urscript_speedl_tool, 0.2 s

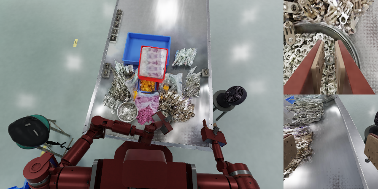R 440 1085 230, 6 41 91, 92 32 -21, 74. L 173 1121 262, 48 80 35, 54 4 -84, 9. Camera 1167, -1 93 37, 100 1 0

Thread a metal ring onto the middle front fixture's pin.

speedl(in_tool([0.000, 0.000, 0.000, 0.00, 0.00, 0.00]), a=5) # right
rq_move(0) # right
speedl(in_tool([-0.019, 0.002, -0.016, -0.05, -0.06, 0.01]), a=5) # left
rq_move(250) # left
